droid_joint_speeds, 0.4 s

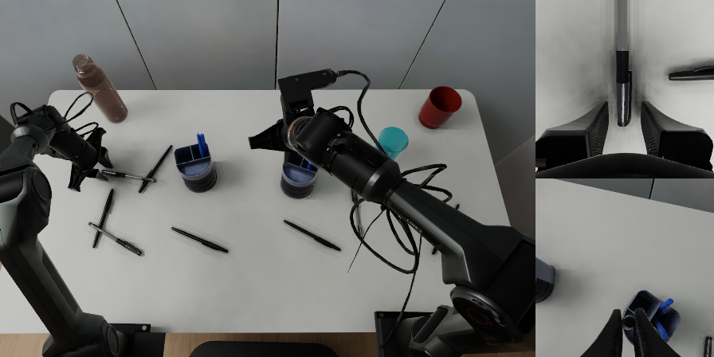R joints 45 97 -82 -22 52 40, 366 -61 268, 55 11 -83, 20 -98 0, 7. L joints 20 133 -93 -10 60 -53, 412 394 14, -3 -16 -99, -97 25 -1, 30. Camera 11 -8 863, 40 -1 -92, -3 -100 0

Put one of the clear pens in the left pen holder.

[-0.14, 0.07, -0.07, 0.04, -0.05, -0.16, 1.00, 0.00, 0.00, 0.00, 0.00, 0.00, 0.00, 1.00]
